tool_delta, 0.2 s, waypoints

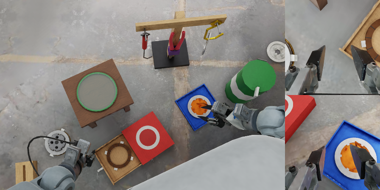R 238 1093 201, -59 77 26, 40 0 92, 39. L -213 1124 55, 13 92 38, 94 0 -33, 39. Camera 1200, 0 97 24, 100 0 0

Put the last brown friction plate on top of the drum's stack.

R500500500500500500501 L507529501498498503501
